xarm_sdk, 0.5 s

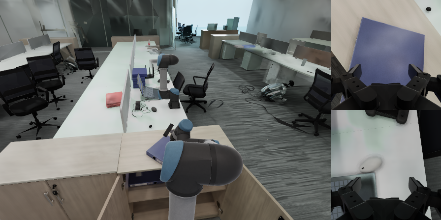R 132 -1340 515, -1 -24 -97, -100 6 0, 85. L 126 195 547, 26 -40 -88, -51 -83 23, 85. Camera 195 1022 1342, -4 -85 -53, -100 4 0
right.set_servo_cartesian([132.1, -1340.4, 515.4, -179.8, -13.6, -93.2])
right.set_gripper_position(849)
left.set_servo_cartesian([125.5, 195.0, 547.1, 165.2, -25.0, -25.1])
left.set_gripper_position(849)

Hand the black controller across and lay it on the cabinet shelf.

right.set_servo_cartesian([132.1, -1340.5, 515.6, -179.8, -13.6, -93.2])
left.set_servo_cartesian([49.2, 281.8, 540.1, 134.5, -21.7, 4.2])
